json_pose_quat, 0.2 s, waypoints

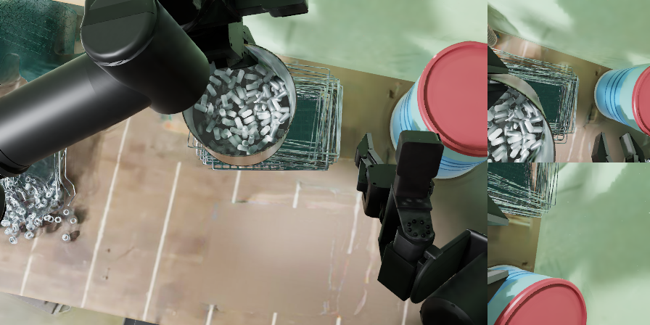R 452 -122 201, 77 14 -62, 19 -98 1, 47. L 506 98 282, 11 -35 -93, -96 -28 0, 10. Camera 205 25 1058, 20 5 -98, 24 -97 0
{"right": {"position": [0.452, -0.122, 0.201], "rotation": [0.036, -0.897, -0.086, -0.432], "gripper": 0.047}, "left": {"position": [0.506, 0.098, 0.282], "rotation": [0.111, 0.786, -0.590, 0.150], "gripper": 0.010}}

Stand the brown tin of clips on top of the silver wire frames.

{"right": {"gripper": 0.048}, "left": {"position": [0.537, 0.078, 0.283], "rotation": [0.116, 0.780, -0.595, 0.152], "gripper": 0.000}}
